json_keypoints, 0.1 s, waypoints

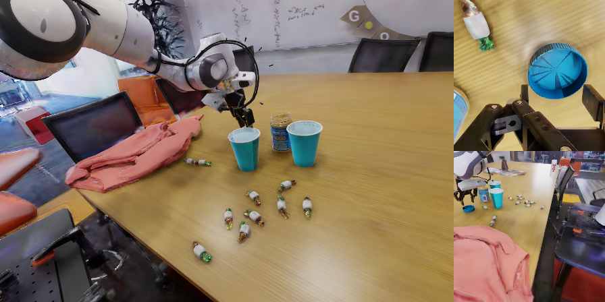R 817 142 52, 21 -6 -98, 26 97 0, 61. Camera 281 -424 415, 52 69 -50, 73 -66 -17
{"arm": {"points": [791.1, 148.4, 168.9, 806.2, 102.7, 51.9, 827.4, 180.6, 52.0]}}

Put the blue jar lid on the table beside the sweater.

{"arm": {"points": [791.6, 153.4, 151.2, 803.8, 94.2, 34.2, 831.9, 198.9, 34.4]}}
